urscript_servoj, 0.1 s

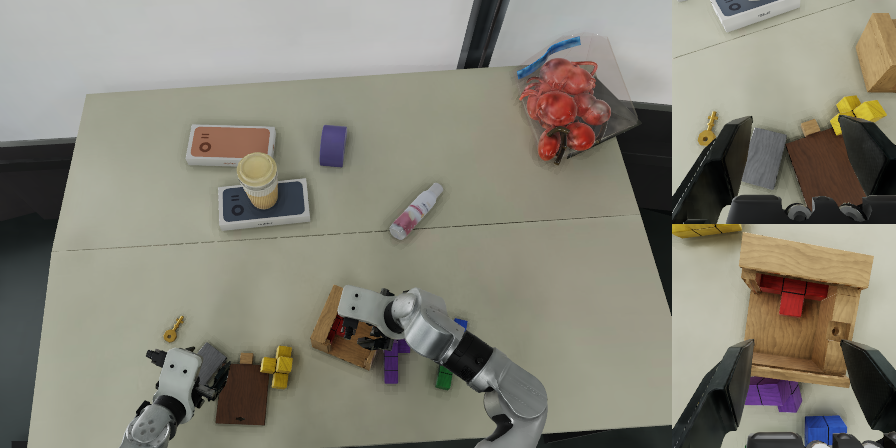R joints -80 -46 61 1 42 62 43, 319 -34 95, 12 45 -88, 98 -22 3, 59. L joints 15 53 42 -46 -67 66 -9, 249 217 127, 78 -29 -56, -35 -94 -1, 60. Camera 48 -8 1058, 43 3 -90, 3 -100 -2
servoj([-1.4017, -0.7993, 1.0618, 0.0198, 0.7382, 1.0899, 0.7558]) # right
rq_move(71) # right
servoj([0.2661, 0.9174, 0.7417, -0.8095, -1.1654, 1.1446, -0.1608]) # left
rq_move(68) # left

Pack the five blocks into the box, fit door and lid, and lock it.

servoj([-1.4497, -0.8977, 1.1894, 0.0108, 0.5933, 0.8581, 0.9634]) # right
rq_move(61) # right
